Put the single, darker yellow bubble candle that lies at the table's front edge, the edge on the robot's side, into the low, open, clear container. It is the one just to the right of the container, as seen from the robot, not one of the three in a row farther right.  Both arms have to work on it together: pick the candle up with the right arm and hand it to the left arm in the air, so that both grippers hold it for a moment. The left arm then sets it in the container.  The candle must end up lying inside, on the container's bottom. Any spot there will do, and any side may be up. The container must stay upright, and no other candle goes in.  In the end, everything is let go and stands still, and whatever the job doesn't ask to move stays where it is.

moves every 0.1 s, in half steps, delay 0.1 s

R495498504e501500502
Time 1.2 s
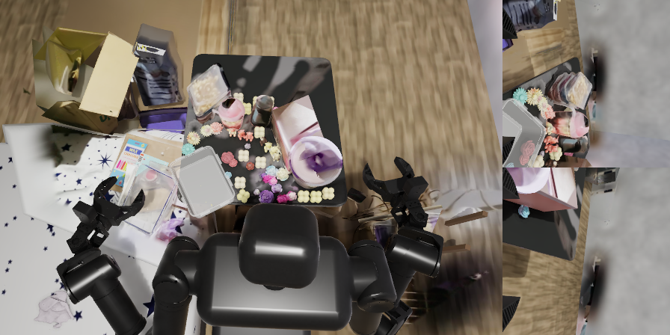C571 R601742344478528593598501522094e588763221 L407740325540526588591499459095e431749206

R481496514503496503500e503504510
R458488527506492507500e506506521
R438484539507488510500e509510533
R418480547508484512500e513512544
R400478550506480515500e516512554
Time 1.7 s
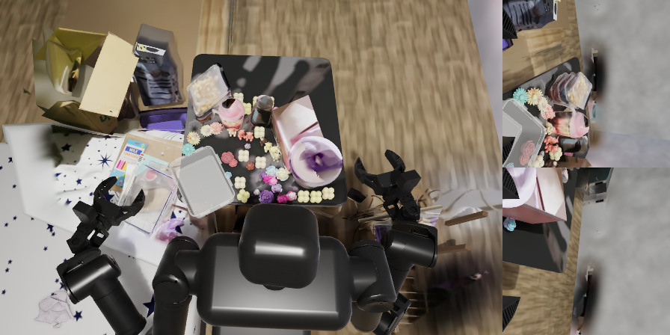C571 R592739350472523593596505528094e589764226 L407740325540526588591499459095e431749206

R379472550506476515500e518512561
R365470545506474515500e517510566
R349472533502472514500e518506570
R340476522499470511500e520504575
R331480507498466507500e518498578
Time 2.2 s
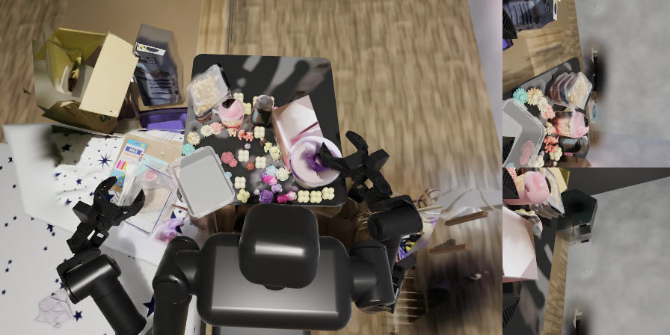C571 R558732361450514585586516548094e594766242 L407740325540526588591499459095e431749206

R328492490495466504500e518494578
R333506471491466498500e518490576
R341520455489466491500e518484578
R356536442489468484500e520480575
R373552429488470481500e520476569
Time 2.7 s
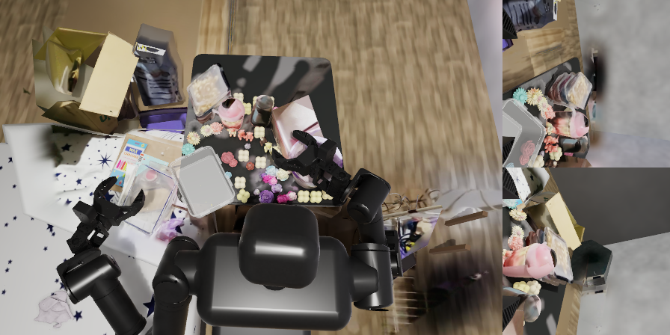C571 R516733355428521566570520569094e599764262 L407740325540526588591499459095e431749206

R394568421485472475500e520472567
R418580420485474471500e519470565
R444588423489476468500e519468557
R465594423490480465500e519468551
R488594429489484464500e517468545
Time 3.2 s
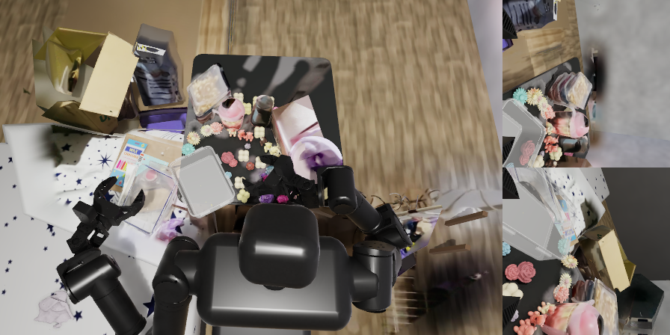C571 R494753335424547545557514581094e604757278 L407740325540526588591499459095e431749206

R504590436490486465500e516468539
R518584447492488467500e516470533
R526576455495490468500e514474527
R529562464496494472500e512476521
R528550473496496478500e511480516
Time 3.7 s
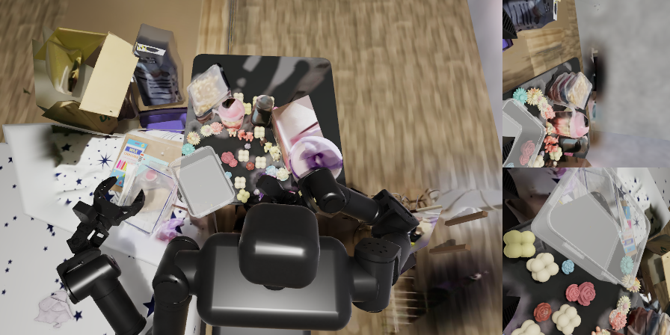C571 R497774320438570534551504586094e608750287 L407740325540526588591499459095e431749206

R522536481498496486500e509486510
R516520489500498492500e506492505
R507508496e501496504
hold
hold
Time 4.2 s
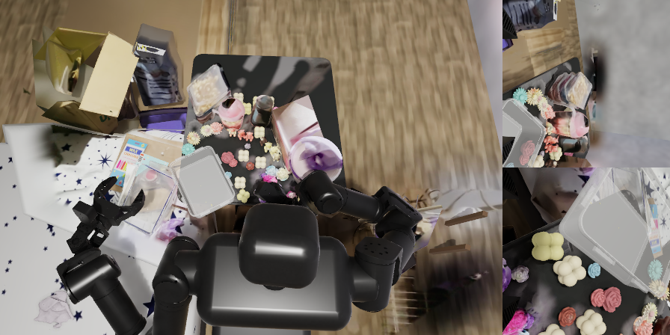C571 R501780317444576532550500587094e609747289 L407740325540526588591499459095e431749206

hold
hold
R490504503500500500461
R481510506500500500461
R478514509500502500466
R481518508500502500482
